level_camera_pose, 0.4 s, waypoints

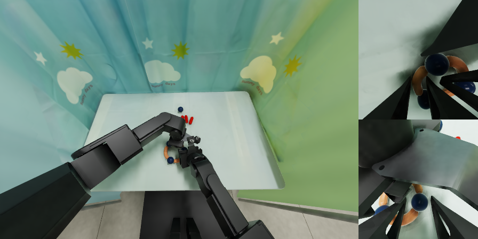R 24 603 172, -36 69 62, 93 20 31, 51. L -9 616 210, 0 100 -10, -25 -9 -96, 31. Base. Camera 629, 0 87 50, 100 0 0
R506651293464569562593520531051 L498654302500600490475491404031 B500500500

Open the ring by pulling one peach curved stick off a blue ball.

R506651293464569563593519532023 L498653303499600491475491404007 B500500501
